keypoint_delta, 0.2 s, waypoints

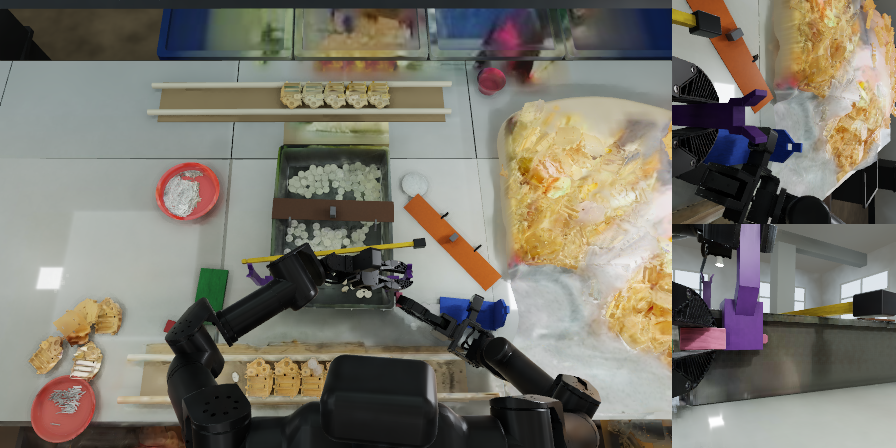R 187 1321 257, -85 0 53, 1 100 1, 20. L 188 1219 301, 88 48 0, 0 1 -100, 20. Camera 1389, 0 94 35, 100 0 0

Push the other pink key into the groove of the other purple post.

R500499502500488500500511501 L501501500499500478499500521
